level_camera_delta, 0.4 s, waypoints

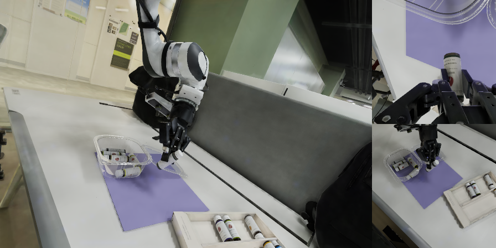R 31 234 496, 2 85 -52, 67 37 64, 22. Camera 345, 9 24 97, 94 -34 0

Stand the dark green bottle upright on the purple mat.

R554521490482529461478
